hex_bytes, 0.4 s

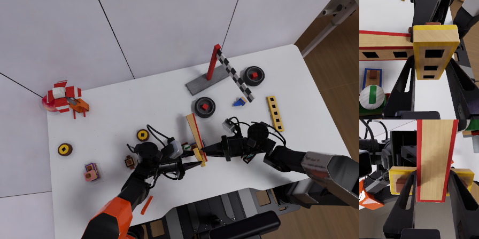R 83 684 81, -96 27 -9, 28 92 -27, 31. L 60 682 60, 95 25 18, 27 -37 -89, 31. Camera 823, 0 96 28, 100 0 0

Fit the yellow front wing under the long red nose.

8037F67FF7FB80B7F680A8118057FD80280A80BFFF
